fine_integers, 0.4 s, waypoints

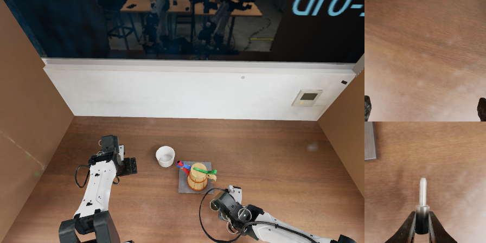R 204 -128 53, 47 -5 -88, -16 -99 -3, 11. L 318 339 144, 33 9 -94, 26 -97 0, 92. Camera -45 70 889, 66 1 -75, 3 -100 1
20447,-12799,5293,30291,-2535,7653,1076,31809,33895,14362,-30191,-4016,-5346,9191

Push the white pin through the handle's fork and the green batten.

23393,-5364,11940,31388,-6215,9182,0,31798,33932,14359,-30197,-4083,-5340,9264
